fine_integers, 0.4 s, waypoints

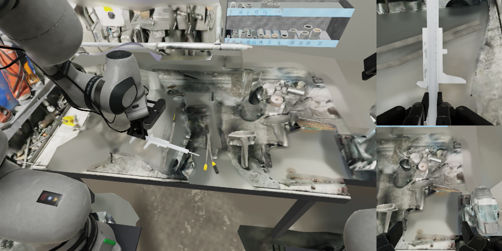R 355 -376 391, 48 1 -88, 0 -100 -1, 89. L 394 273 55, -1 0 -100, -96 28 1, 16. Camera -103 2 704, 65 12 -75, 13 -99 -4
35460,-37597,39112,-30354,24,-7804,8881,39367,27251,5515,18856,-25070,-85,1612

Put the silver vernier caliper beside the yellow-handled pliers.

35459,-37597,39110,-30354,24,-7804,8886,40188,24598,5551,12408,-28828,-76,10
